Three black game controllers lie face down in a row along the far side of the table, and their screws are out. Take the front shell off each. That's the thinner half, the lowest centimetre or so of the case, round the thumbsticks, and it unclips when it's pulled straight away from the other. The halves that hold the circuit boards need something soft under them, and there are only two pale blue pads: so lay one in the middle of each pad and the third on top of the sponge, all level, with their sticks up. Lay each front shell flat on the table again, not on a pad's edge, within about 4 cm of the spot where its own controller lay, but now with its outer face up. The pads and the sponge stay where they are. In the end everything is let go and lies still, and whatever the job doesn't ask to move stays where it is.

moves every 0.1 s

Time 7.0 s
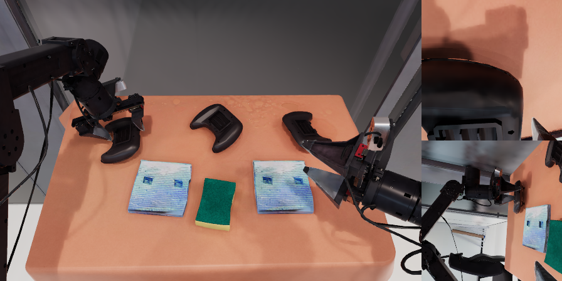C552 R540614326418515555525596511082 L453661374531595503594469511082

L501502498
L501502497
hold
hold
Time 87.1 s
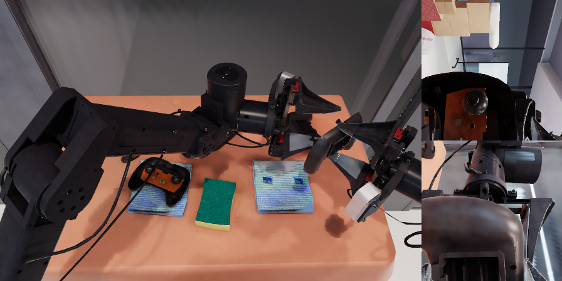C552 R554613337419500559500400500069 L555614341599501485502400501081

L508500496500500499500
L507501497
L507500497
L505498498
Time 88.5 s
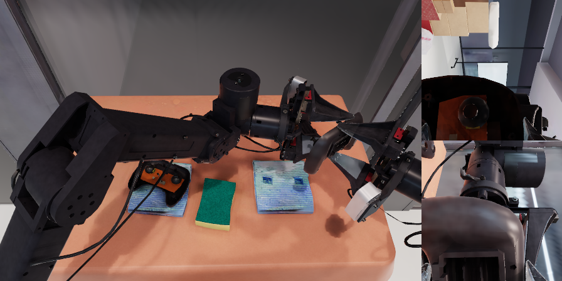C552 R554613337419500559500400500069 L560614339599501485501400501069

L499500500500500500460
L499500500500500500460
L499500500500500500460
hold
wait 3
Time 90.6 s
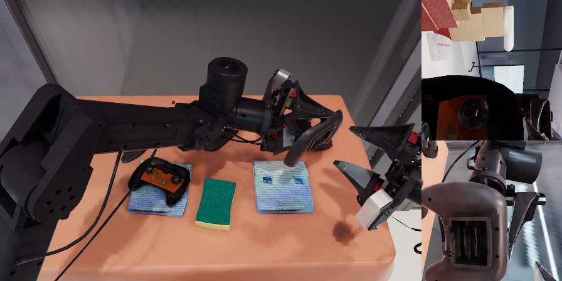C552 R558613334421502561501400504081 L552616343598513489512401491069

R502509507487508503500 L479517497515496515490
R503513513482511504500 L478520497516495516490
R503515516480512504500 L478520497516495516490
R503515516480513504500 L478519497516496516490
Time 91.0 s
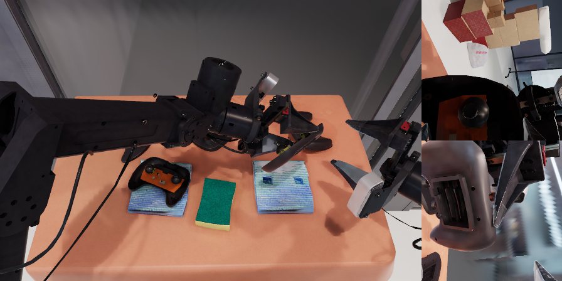C552 R558617338429512569507403523081 L544622342594534499533409474069

R503515515479513504500 L478518496516496516490
R503515515479512505500 L478518495516496516490
R503514515479512505500 L479517495515496516490
R503514514480512505500 L479517496515496516490
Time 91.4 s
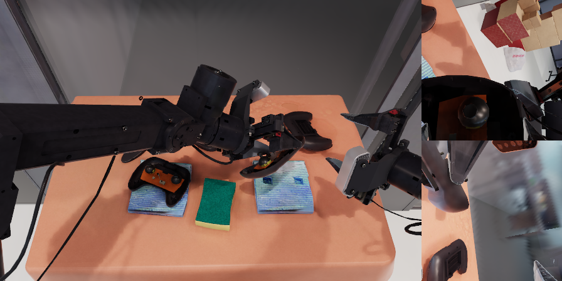C552 R559621344439527574516412545081 L537628340585552513552424460069

R503514514480513505500 L478518496515496516490
R503515514480513505500 L478518497515496516490
R503514514480513505500 L478517497515496516490
R502514513479512505500 L478516497515496516490
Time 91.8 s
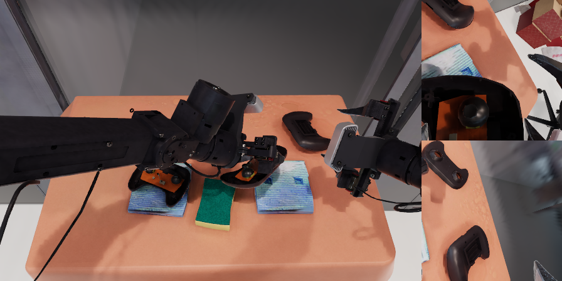C552 R559625350449542575528426561081 L529634338572564527568445451069

R502513513480512505500 L477516497515496516490
R502514512480512504500 L477516497516495516490
R502514512480512504500 L477516498516495516490
R502513512480512505500 L478515499516495515490
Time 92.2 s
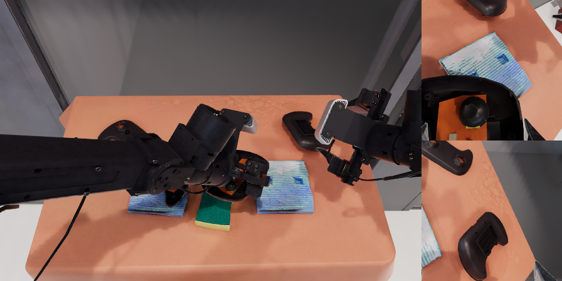C552 R560629356458558569540443572081 L521640335556571543579471446069

R502513512480513505500 L478514500516495515490
R501513511480513505500 L479515500515495514490
R501513511480512504500 L480516500514495513490
R501513510480512504500 L486521501511496510490
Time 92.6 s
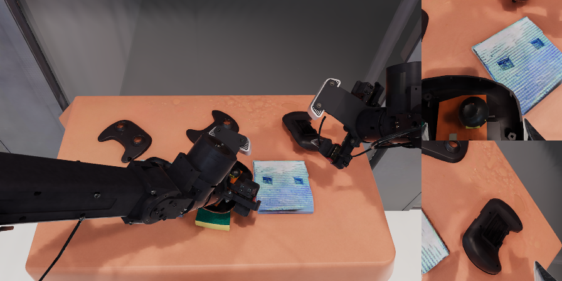C552 R560633362465572560554464576081 L514646334541571558584495447069

R501513510480512505500 L491526502507497506490
R501513509480512505500 L495527502504498503490
R501513509480512504500 L496525502
R501513509480512504500 L499515502
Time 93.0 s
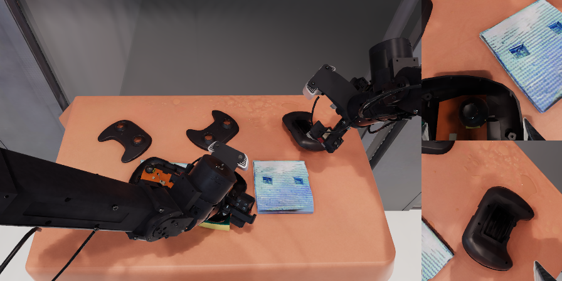C552 R561638367469583546567484573081 L512654334537570561585500448069

R501512508480512505500 L499510501
R501512508479512505500 L498505501
R500512508479512504500 L497505500
R500512507479512504500 L497504501
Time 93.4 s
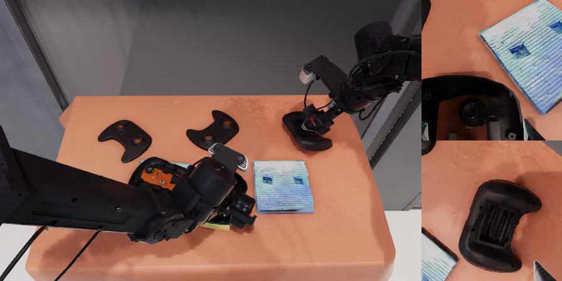C552 R561642373471591529577504564081 L512655335538569562585500448069

R501512506479512504500 L497504500
R501511505480512505500 L497504500
R500509503482511505500 L497504500
R499506500486508504500 L498504500
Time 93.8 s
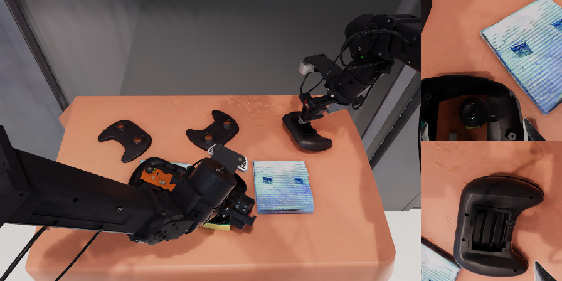C552 R561646377471595514585519549081 L512656335537569562585501448069

R498504500488506504500 L498502500
R498504500489505504500
R499505500489506503500
R498504499489505503500
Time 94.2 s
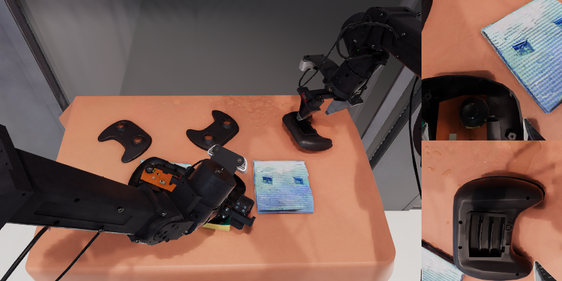C552 R561647379470595505588526541081 L512656334537570562586501448069

R498503499490505503500
R498503498491504503500
R499501497494503503500
R498500496496501502500
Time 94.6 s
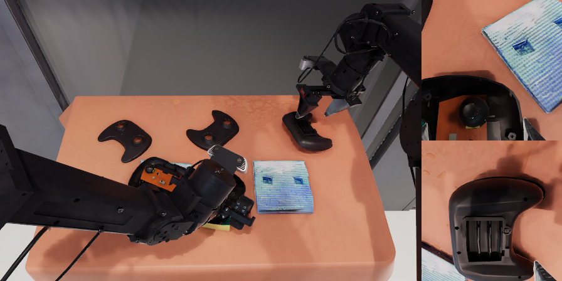C552 R561649380469595499589530535081 L512656334536570562586501448069

R498499496
R498500496
R498500496
R498500496
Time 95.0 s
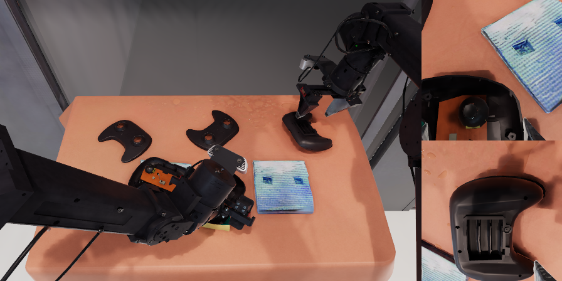C552 R561648380469595499589530534081 L512656334536570562586501448069

R498500497
R499500498
hold
hold
hold
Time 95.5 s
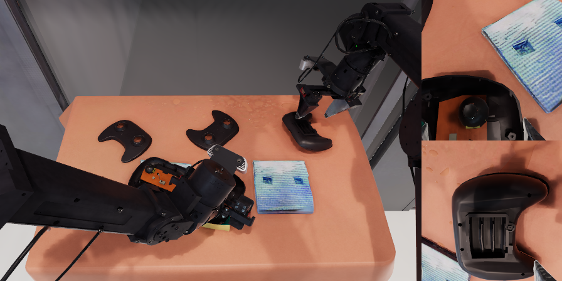C552 R561648379468595497589531534081 L512656334536570562586501448069

L500500500500500500514
L500500500500500500514
L500500500500500500512
hold
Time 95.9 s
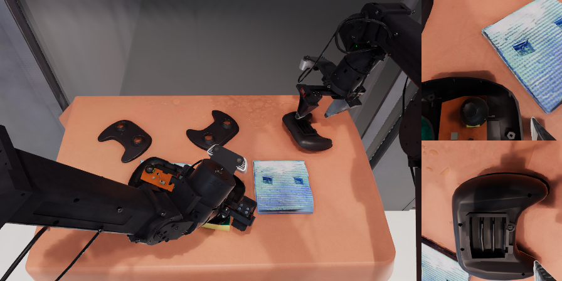C552 R561648379468595497589531534081 L512656335536569562586501448082

hold
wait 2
R498505501 L499496498
R497510503 L498491496
R495516504 L496486492
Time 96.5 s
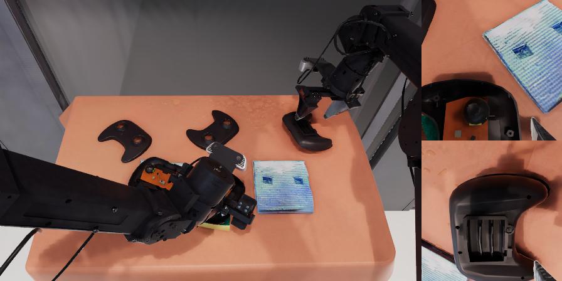C552 R561650379468595497589531533081 L511653334537569562586501448082

R494518504 L495485490
R494516505 L494487490
R496511505 L495492493
R497510503 L496496494
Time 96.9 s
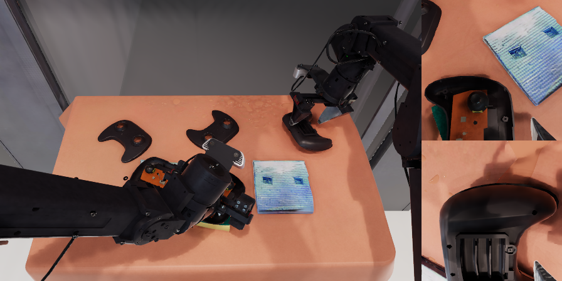C552 R559656380468595497589531534081 L510648332537569563586501448082

R497509501 L497497495
R496510501 L498497495
R497509502 L498497495
R498507502 L498498496
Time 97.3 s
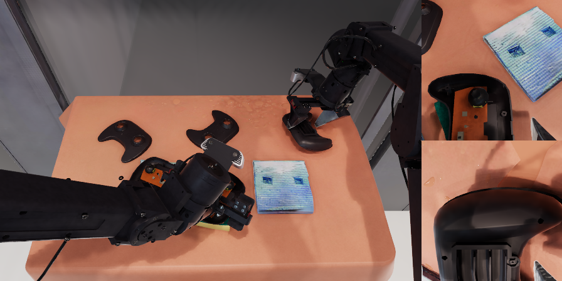C552 R558658380468595497589532534081 L509646331537569562586501448082

R498507501 L499500497
R497508501 L499502498
R497506501 L499502498
R499503502 L500502498
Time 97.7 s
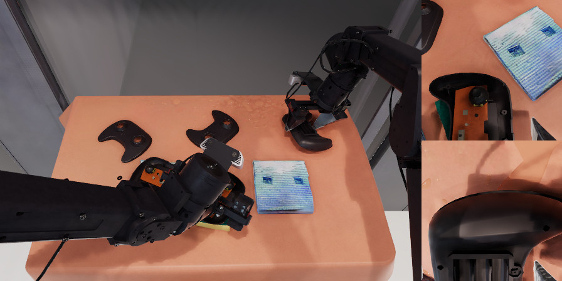C552 R557660380468595497589532534081 L509646330537569562586501448082

L500501498
hold
hold
hold
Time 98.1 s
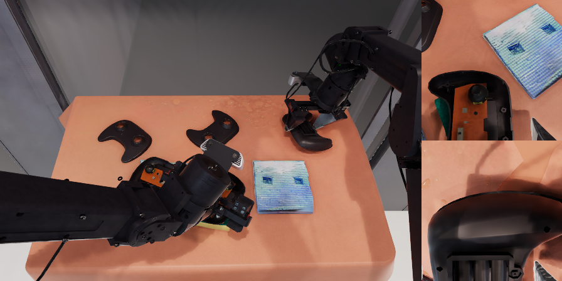C552 R557661380468595497589532534081 L509646330536570562586501448082

hold
R500500501501500500460
R500500500501500500460
R500500500500500500460
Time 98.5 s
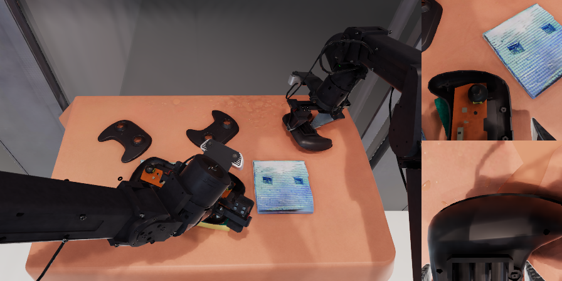C552 R557661381467594498589532534067 L509646330536570562586501448082

R500500500500500500460
R500500500500500500460
R500500500500500500460
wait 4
R500494500
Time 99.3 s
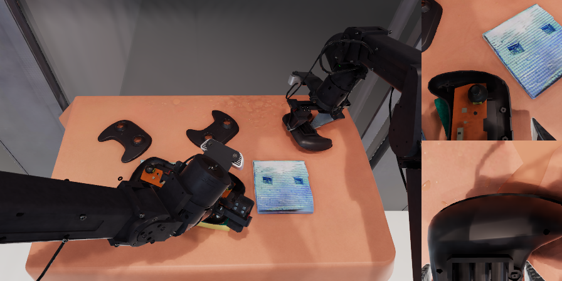C552 R557661381467594497589532534067 L509646330536570562586501448082

R500488500
R500477498502499499490
R500469497503498499490
R500469494509494498490
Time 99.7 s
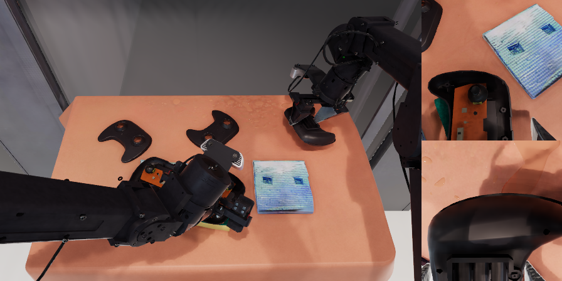C552 R557654380468595499589530535067 L509646330536570562586501448082

R500475491514491497490
R499482491518489496490
R499485494521488496490
R499486495521487495490
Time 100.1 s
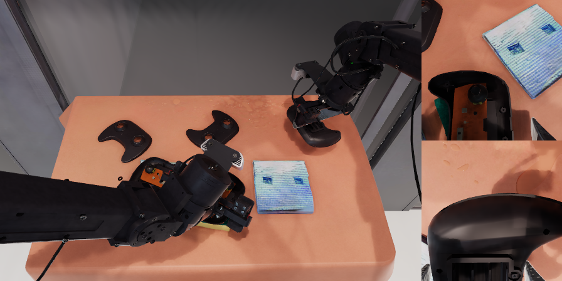C552 R557648374470595514584519551067 L509646330536570562586501448082

R500485495522487495490
R500485495522487495490
R500485495522487495490
R499485496522487495490
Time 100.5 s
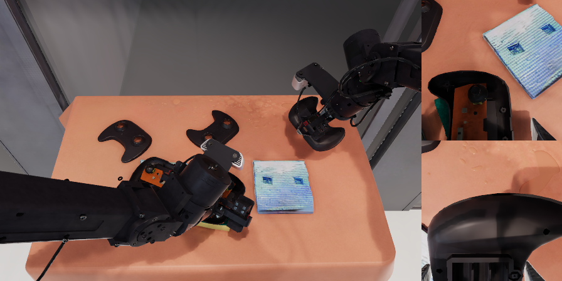C552 R557644370471591529577503564067 L509646330536570562586501448082

R499485495522487495490
R499484495522487495490 L501498501498501498500
R499483496522487495490 L503497502496501495500
R498483496522487496490 L508493504492501490500
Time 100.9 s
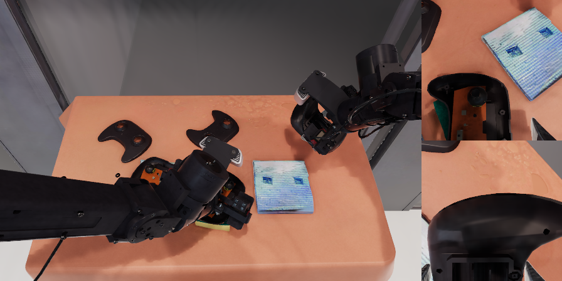C552 R557640365469582548564481574067 L510645331539570560585497448082

R498483495522487496490 L512490505489501486500
R497483494522487496490 L514487506487502483500
R498482494522487496490 L514486505486502482500
R498482494523487496490 L514486504486503482500
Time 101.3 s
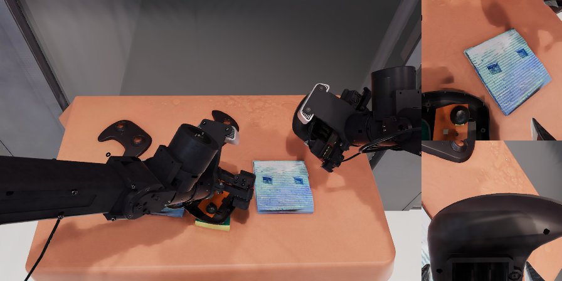C552 R557636360464571561551460576067 L514640334554568550582471450082

R497482494523487496490 L515486504486503481500
R497481494523486496490 L515486505486502481500
R497480494522486496490 L516486505486502481500
R497480493522487496490 L516486505486503481500
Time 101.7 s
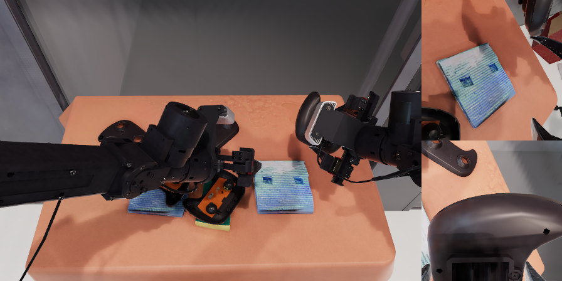C552 R557632356456556570537441571067 L519635337570560539572445456082

R497481492523487496490 L516485505486503481500
R497481491523487496490 L516484505486503481500
R497480491523487495490 L516484505486503480500
R497480491523487495490 L515484506487503480500
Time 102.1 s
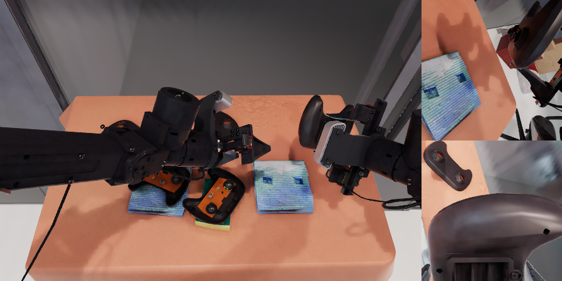C552 R556628351447540574525423559067 L524629340583547529555424467082

R497481490523487495490 L515483506487503481500
R497481489523486495490 L515481506487503481500
R497480489523486495490 L514481505486503480500
R497481488523487495490 L514482506486503480500
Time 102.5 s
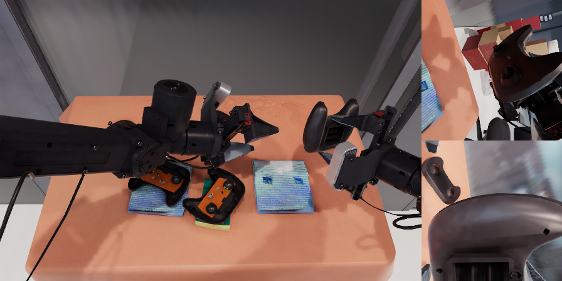C552 R556623347436524573513410541067 L529624343593531522535408480082

R497482488522487495490 L514482506487503480500
R497483487522487495490 L513481506487502480500
R497484488521488495490 L512481505488502482500
R497488491515492497490 L508486503492502487500
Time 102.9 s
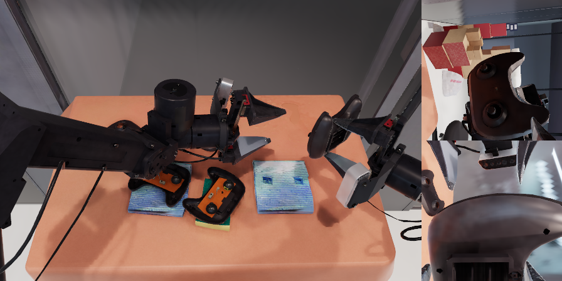C552 R555618342426510567506402521067 L533618346598512519513401494082

R498489493513493497490 L507490500495502491500
R499491494512494497490 L508493497496503493500
R500492494511494497490 L509494495497503493500
R500492494510495498490 L508495495497502494500
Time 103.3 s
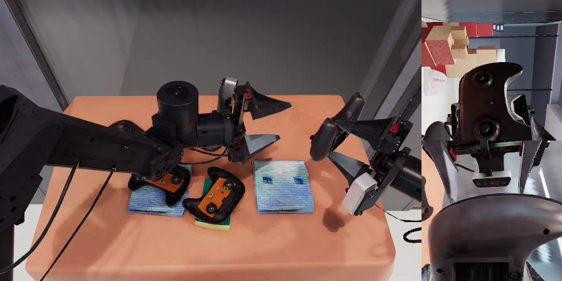C552 R555616340422504562502400509067 L536616346598504517504400500082

R500494496507497498490 L505497496498502496500
R499495497506498499490 L505498496
R500496498505499499490 L505499495
R500495498505498499490 L506499494
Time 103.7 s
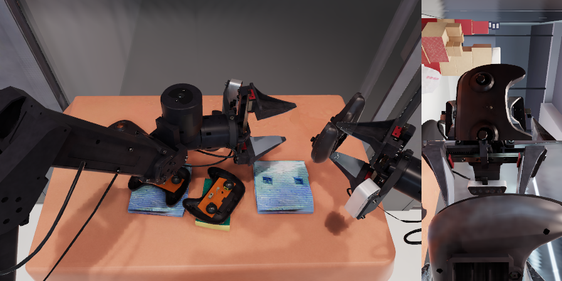C552 R555615338419501559501400503067 L538615344599502516502400501082

R501496499504499499490 L504500496
R501498500 L502500498
R501498501
hold
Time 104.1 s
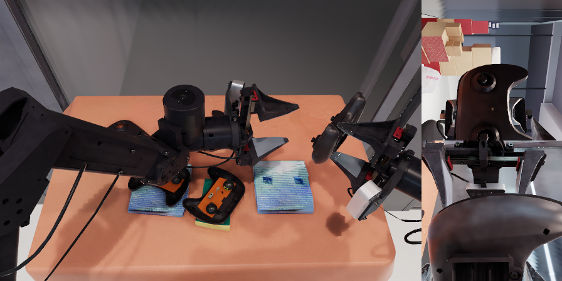C552 R555614338419500558500400501067 L539615344599502516502400501082

hold
hold
hold
hold
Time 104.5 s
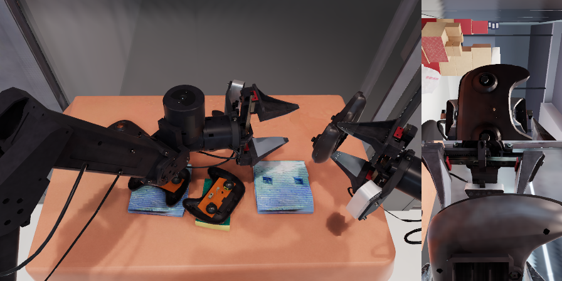C552 R555614338419500558500400500067 L539615344599502516502400501082

hold
L507500499
L514500499
L522500498
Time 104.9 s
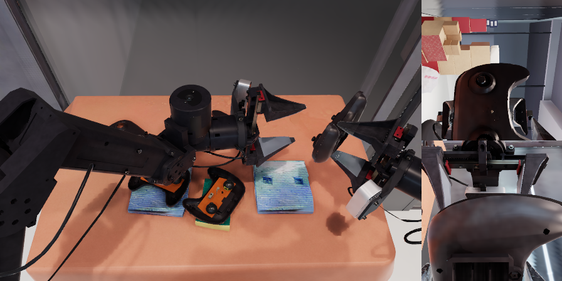C552 R555614338419500559500400500067 L543614343599501515501400500082

L524501499
L522502500
L513503501
L510503501
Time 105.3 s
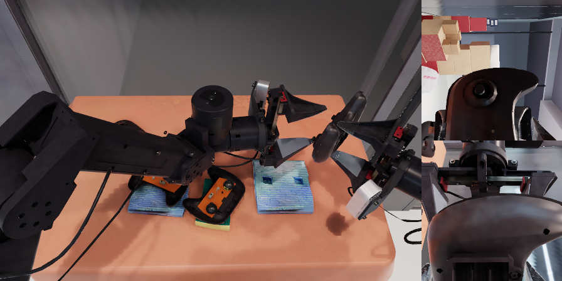C552 R555614338419500559500400500067 L550614343599501515501400500082

L510502501
L510502499499498501500
L508502499
L508502500
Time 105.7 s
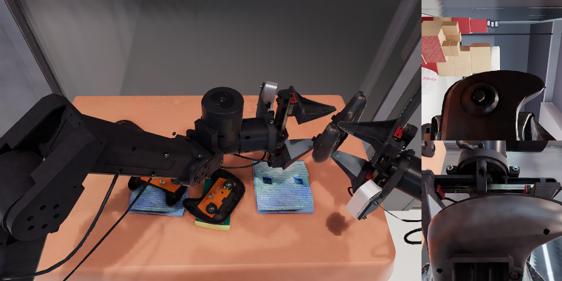C552 R555614338419500559500400500067 L554614342599501516501400500082

L505502501
L505502500
L506502500
L506502500
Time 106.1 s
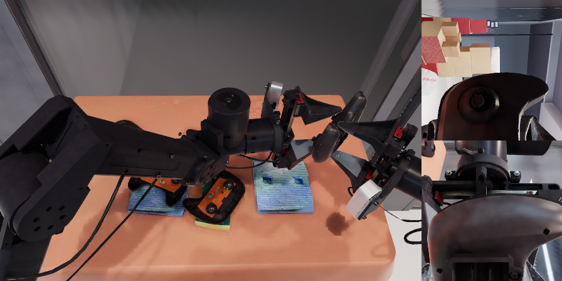C552 R555614338419500559500400500067 L556614342599501516501400500082

L503502500
L500502501
L500502502
L500502502
L500502501
hold
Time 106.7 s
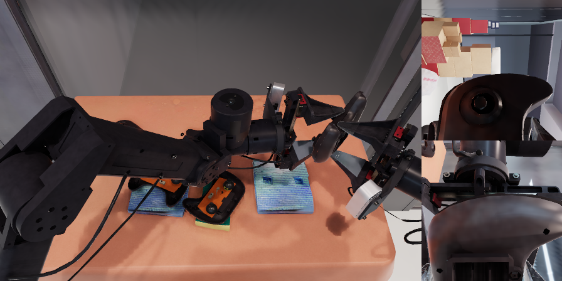C552 R555614338419500559500400500067 L557615342599502516502400501082

hold
hold
hold
L499500500500500500460
L499500500500500500460
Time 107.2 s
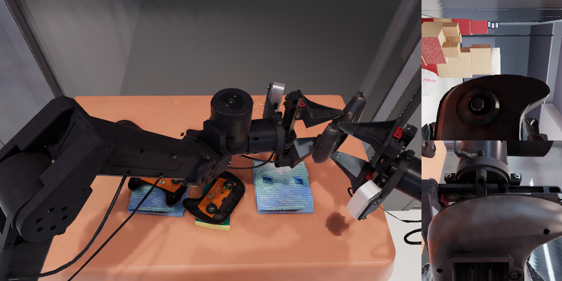C552 R555614338419500559501400501067 L557614342599501516501400501068

L499501500500500501460
L499501500500500501460
L499502500500500501460
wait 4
L499501501
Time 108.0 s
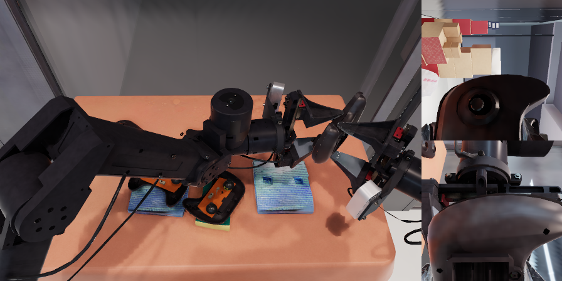C552 R555614338419500559501400501067 L557614342599502517502400501068

L498501502
L494500507
L490500509
L484500516
R502499501 L479500523
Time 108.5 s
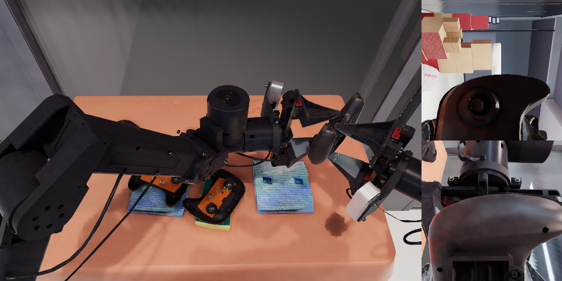C552 R553614337417500556500400501067 L555614342599502512502400501068

R504499502 L475501531501497501490
R507499504500504500490 L472502539502494502490
R505500504500504500490 L479507539506494506490
R498502499499499500460 L495507522511499508490
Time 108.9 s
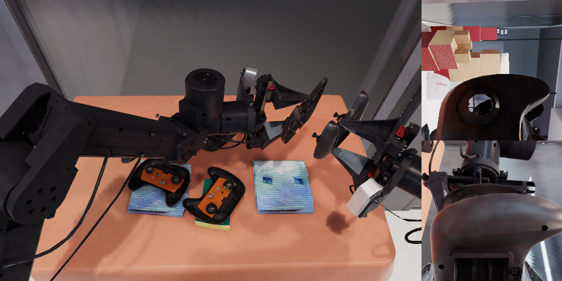C552 R556613339420500560500400499065 L546617355598509518509400498068

R497503497499498501460 L503509516515502510490
R497503497498498501460 L502514520517501512490
R498501498 L501516522518501513490
R499501499 L502515522518500514490
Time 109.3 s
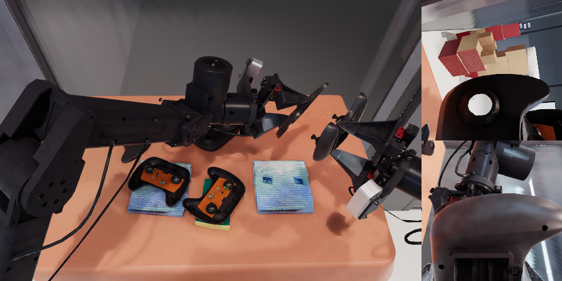C552 R555614338420500559500400500065 L546624362596522519526406479068

L502515523518500514490
L502515523518500514490
L501515524518500513490
L502515524518500513490
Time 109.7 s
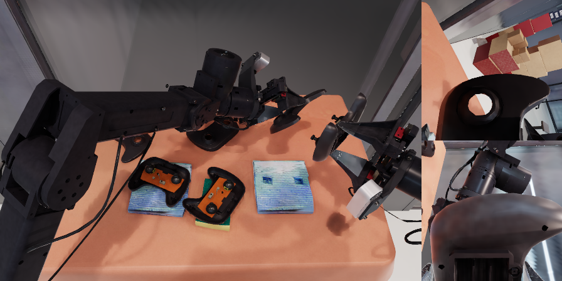C552 R555614338419500559501400501065 L545631370590536525544419461068

L504514522518500513490
L505514520518499514490
L508514516518500514490
L512513513518500513490
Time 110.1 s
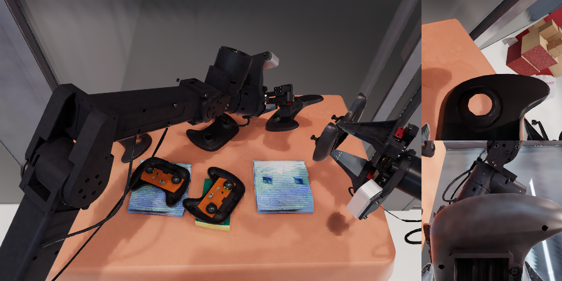C552 R555614338419500559501400501065 L546638376581548533558438447068

L513513512518500513490
L513512513519500513490
L512512514519500513490
L512512514518500513490
